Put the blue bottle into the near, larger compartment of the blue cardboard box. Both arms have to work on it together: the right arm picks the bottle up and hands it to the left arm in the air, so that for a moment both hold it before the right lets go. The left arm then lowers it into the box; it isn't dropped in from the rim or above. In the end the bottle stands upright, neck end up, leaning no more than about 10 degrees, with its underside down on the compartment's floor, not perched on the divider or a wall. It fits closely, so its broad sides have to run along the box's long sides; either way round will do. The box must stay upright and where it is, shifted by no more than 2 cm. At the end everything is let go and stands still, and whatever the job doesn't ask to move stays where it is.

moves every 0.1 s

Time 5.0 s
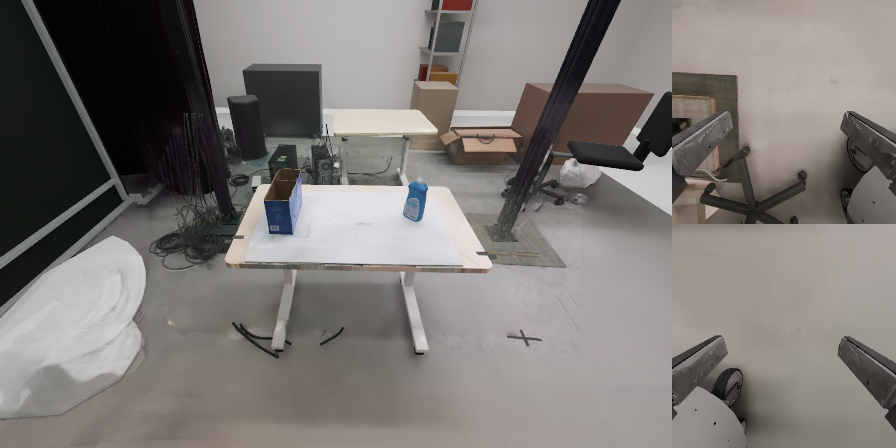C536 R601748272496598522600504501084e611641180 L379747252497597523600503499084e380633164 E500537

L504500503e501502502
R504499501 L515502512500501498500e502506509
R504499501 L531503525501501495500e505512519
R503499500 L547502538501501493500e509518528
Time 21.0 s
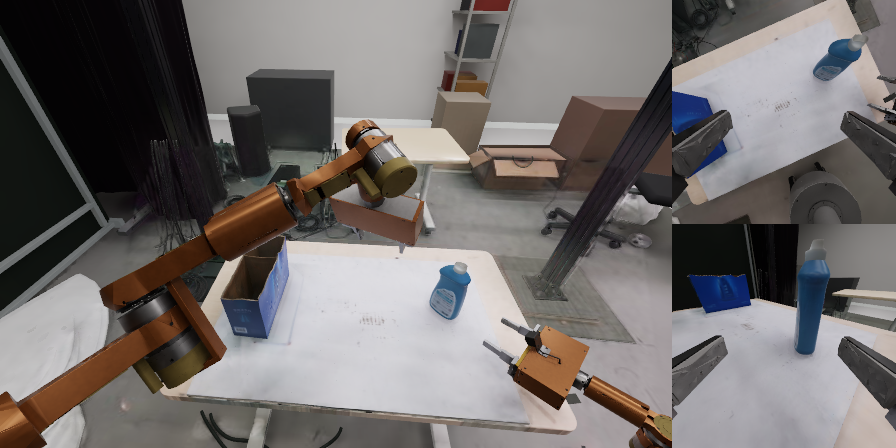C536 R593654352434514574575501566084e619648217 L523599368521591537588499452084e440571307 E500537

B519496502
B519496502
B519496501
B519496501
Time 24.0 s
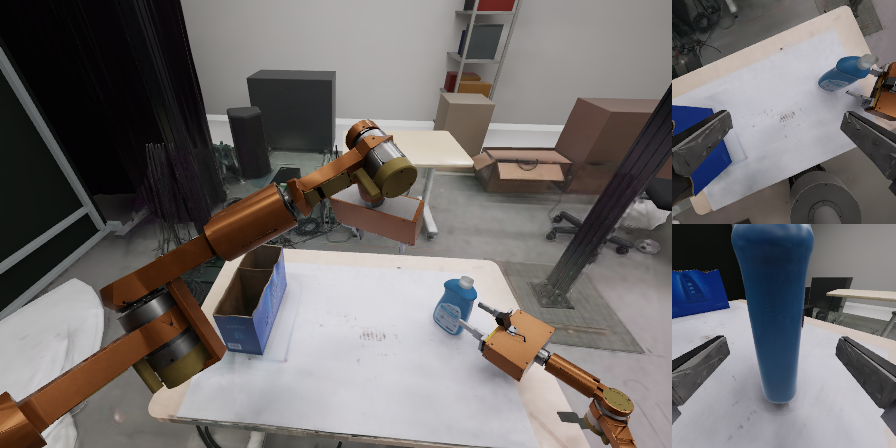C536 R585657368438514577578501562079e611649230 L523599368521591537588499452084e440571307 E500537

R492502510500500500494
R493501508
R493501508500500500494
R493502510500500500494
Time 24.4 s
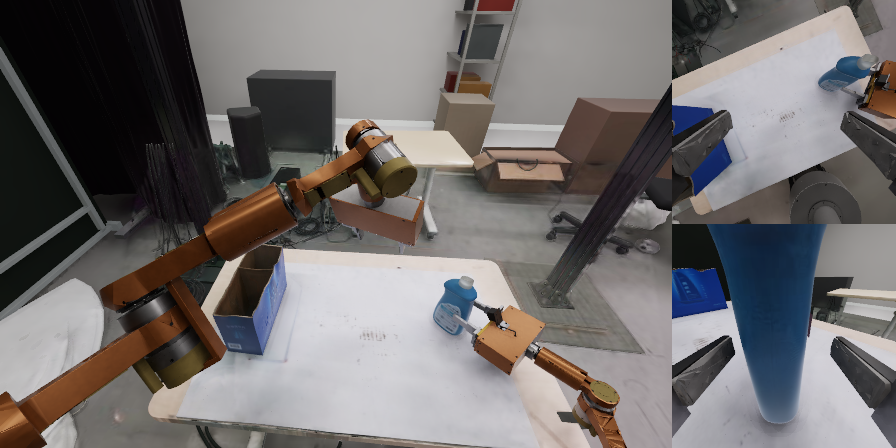C536 R582658372438514577578501562072e609648233 L523599368521591537588499452084e440571307 E500537

R494501509
R494501507500500500493
R494501507500500500493
R496500505
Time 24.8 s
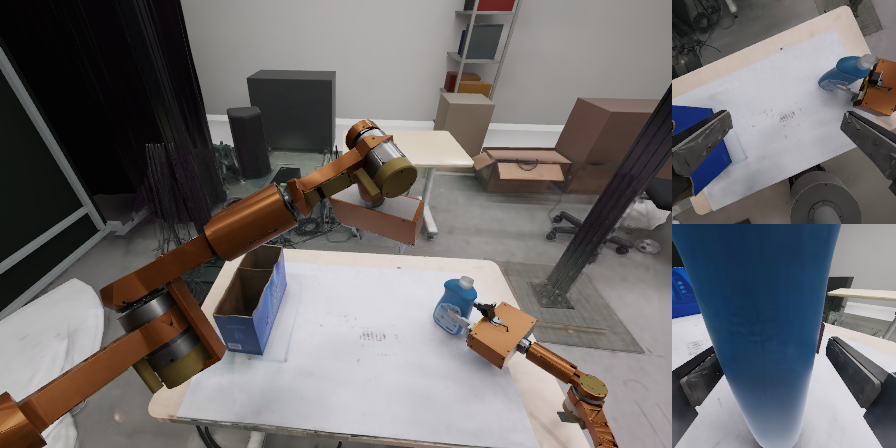C536 R580659375438514577578501562066e608648236 L523599368521591537588499452084e440571307 E500537

R497500503500500500493
R497501503500500500493
R499500502500500500460
R500500501500500500460
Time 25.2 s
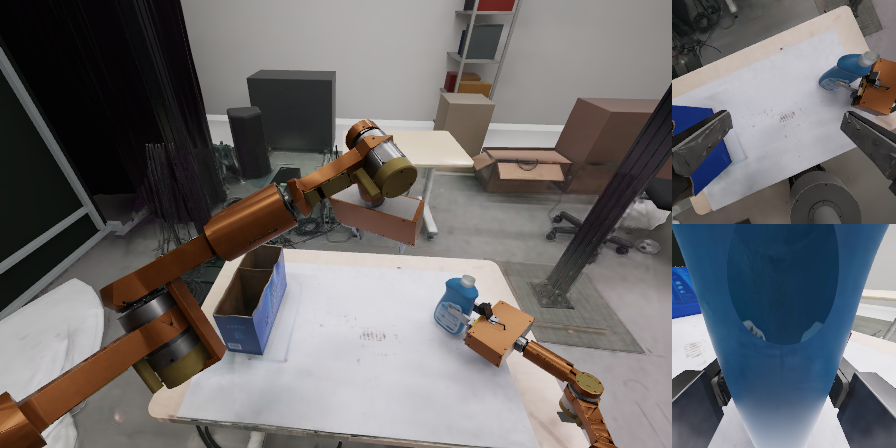C536 R579659376438514577578501562043e607648237 L523599368521591537588499452084e440571307 E500537

R500500500500500500460
R500500500500500500460
R500500500500500500460
R500497500
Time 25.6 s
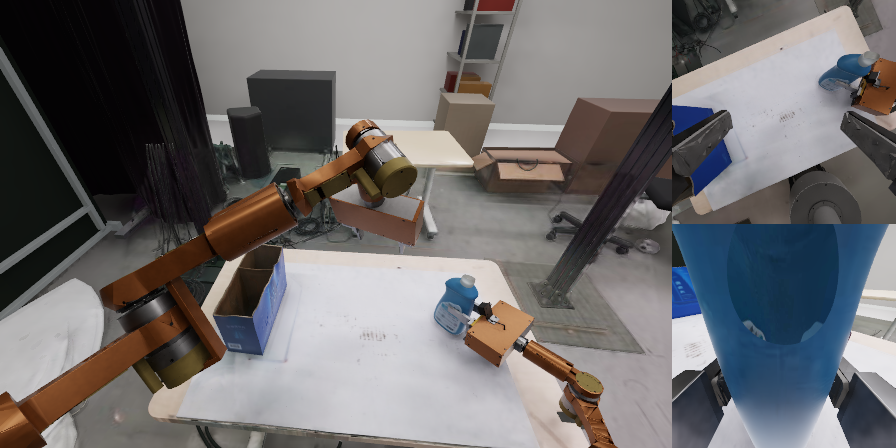C536 R579659376438514577578501562043e607648237 L523599368521591537588499452084e440571307 E500537

R500493500
R500489500
R500487500
R500492500
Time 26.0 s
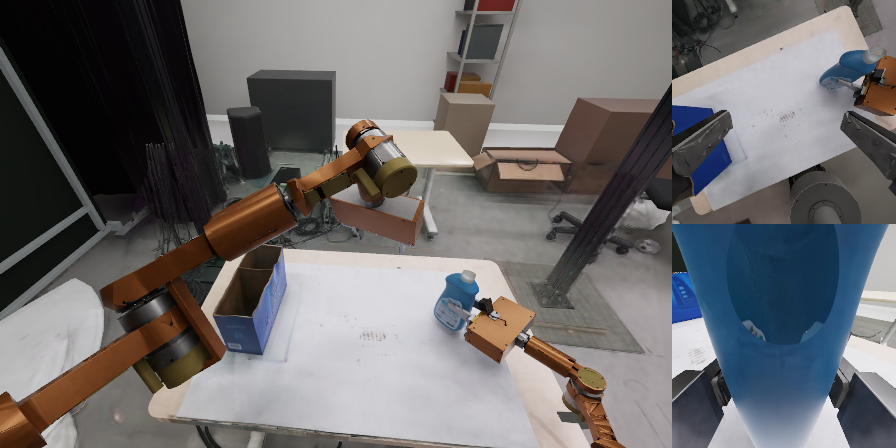C536 R578655376438514577578501562043e608648237 L523599368521591537588499452084e440571307 E500537

R500492500
R499488500
R500490500e508500500
R500496500e507500500
